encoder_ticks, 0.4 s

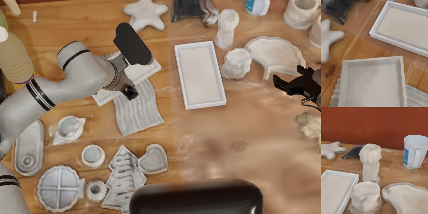R joints 3 104 -61 -115 -124 -77 159, 427 -315 122, 78 24 -57, 29 -96 -1, 63. L joints -67 -79 119 84 110 79 -176, 452 83 109, 35 -22 -91, -85 -48 -22, 5. Camera -27 60 990, 42 -5 -91, -11 -99 0
2077,3226,1357,738,638,1168,3863,63,1283,1148,3403,3009,3301,2944,41,5

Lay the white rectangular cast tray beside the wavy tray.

2077,3226,1357,738,638,1168,3863,63,1285,1148,3408,2954,3342,2945,-47,0
